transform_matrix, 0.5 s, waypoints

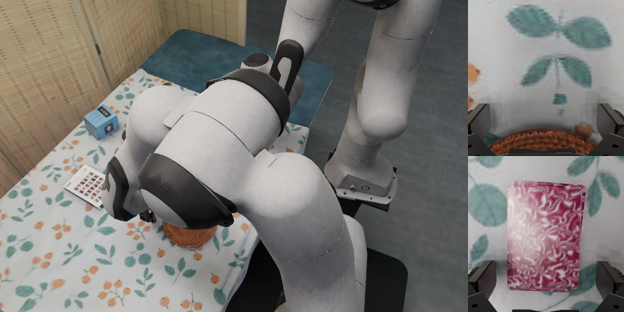R 326 -248 19, -1 0 -100, -58 -82 1, 79. L 474 101 18, 0 0 -100, -1 -100 0, 85. Camera 69 491 926, 25 -56 -79, -92 -40 0
right matrix: 0.818 -0.575 -0.006 0.326 -0.575 -0.818 -0.004 -0.248 -0.002 0.006 -1.000 0.019; gripper: 0.079
left matrix: 1.000 -0.011 0.001 0.474 -0.011 -1.000 0.002 0.101 0.001 -0.002 -1.000 0.018; gripper: 0.085

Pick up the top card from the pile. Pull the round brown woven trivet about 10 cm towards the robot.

right matrix: 0.823 -0.569 -0.006 0.326 -0.569 -0.823 -0.004 -0.249 -0.003 0.007 -1.000 0.019; gripper: 0.042
left matrix: 1.000 -0.005 -0.003 0.452 -0.005 -1.000 0.002 0.101 -0.003 -0.002 -1.000 0.010
